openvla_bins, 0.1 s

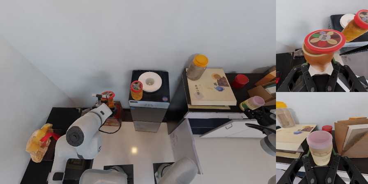R 742 82 809, -10 -70 71, 99 -11 3, 72. L -185 93 758, 10 -19 98, 99 8 -9, 75. Camera 1305, -4 -51 -86

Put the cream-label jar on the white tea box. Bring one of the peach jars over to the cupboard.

128 129 130 128 128 128 92 128 128 128 128 128 128 102
